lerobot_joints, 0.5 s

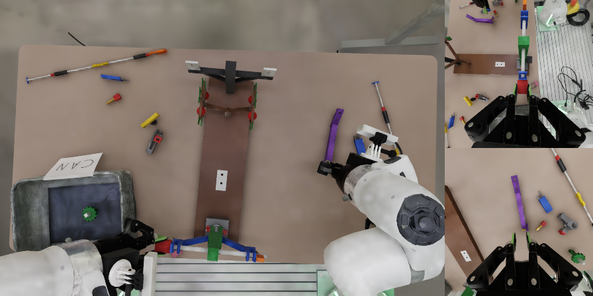R joints 3 -21 17 -152 5 142 35, 420 -273 92, 18 0 -98, -29 -96 -6, 31. L joints -47 -47 16 -155 -17 123 71, 265 142 220, -7 -50 -87, -99 12 1, 26. Camera 455 -8 852, 2 2 -100, -1 -100 -2
{"right_j1.pos": 2.6, "right_j2.pos": -21.2, "right_j3.pos": 17.5, "right_j4.pos": -152.1, "right_j5.pos": 4.9, "right_j6.pos": 141.8, "right_j7.pos": 35.1, "right_grip.pos": 35, "left_j1.pos": -47.3, "left_j2.pos": -47.1, "left_j3.pos": 15.6, "left_j4.pos": -155.0, "left_j5.pos": -17.1, "left_j6.pos": 123.1, "left_j7.pos": 71.0, "left_grip.pos": 30}

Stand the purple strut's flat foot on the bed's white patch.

{"right_j1.pos": -0.1, "right_j2.pos": -18.0, "right_j3.pos": 20.0, "right_j4.pos": -153.7, "right_j5.pos": -2.0, "right_j6.pos": 148.9, "right_j7.pos": 35.8, "right_grip.pos": 35, "left_j1.pos": -47.3, "left_j2.pos": -47.1, "left_j3.pos": 15.6, "left_j4.pos": -155.0, "left_j5.pos": -17.1, "left_j6.pos": 123.1, "left_j7.pos": 71.0, "left_grip.pos": 1}
